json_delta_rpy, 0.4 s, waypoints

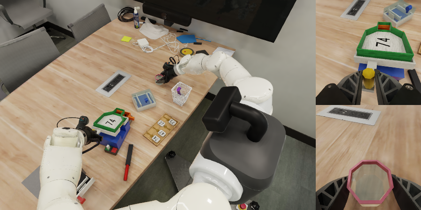R 555 -493 30, 71 25 -66, 35 -94 1, 54. L 529 101 180, 30 -57 -77, -92 -40 -6, 18. Camera 31 322 956, 34 -52 -78, -83 -56 1

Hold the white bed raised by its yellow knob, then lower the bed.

{"right": {"position": {"x": 0.3, "y": 3.1, "z": -0.5}, "rotation": {"roll": 0.3, "pitch": -0.2, "yaw": 0.2}, "grip": 0.84}, "left": {"position": {"x": 0.0, "y": 0.0, "z": -0.1}, "rotation": {"roll": 0.0, "pitch": -0.1, "yaw": 0.0}, "grip": 0.00}}
